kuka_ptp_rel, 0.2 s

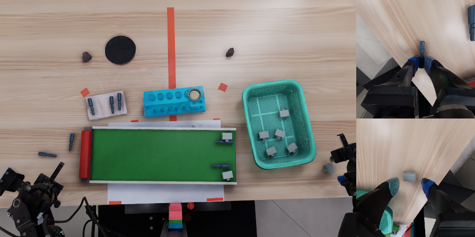R joints -3 37 23 62 47 -35 -72, 156 -406 40, 1 0 -100, -95 -32 -1, 40. L joints 21 -9 -27 90 -26 29 60, 129 318 17, 12 18 -98, 85 -53 0, 9. Camera 159 3 856, 16 -2 -99, -3 -100 1

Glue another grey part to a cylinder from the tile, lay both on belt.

R: PTP_REL {A1 0.02, A2 -0.05, A3 0.04, A4 0.00, A5 -0.08, A6 0.04, A7 -0.03}
R: GRIP(40.8)
L: PTP_REL {A1 -0.13, A2 -0.10, A3 -0.19, A4 -0.06, A5 0.22, A6 0.35, A7 0.03}
L: GRIP(0.0)
